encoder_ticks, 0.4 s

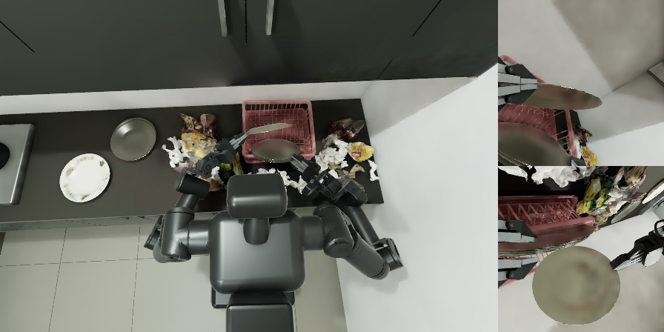R joints 36 -43 -5 -114 23 -30 9, 342 -196 160, 71 70 -13, 46 -31 83, 22. L joints 10 26 -18 -137 -14 20 -31, 413 34 266, 66 -74 -15, -68 -50 -54, 2. Camera -28 18 1238, 30 -1 -95, -3 -100 0
2462,1559,1994,747,2312,1701,2148,22,2158,2347,1846,489,1889,2274,1700,2

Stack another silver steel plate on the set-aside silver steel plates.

2482,1536,1962,821,2313,1620,2103,22,2202,2238,2058,437,2108,2434,1662,0
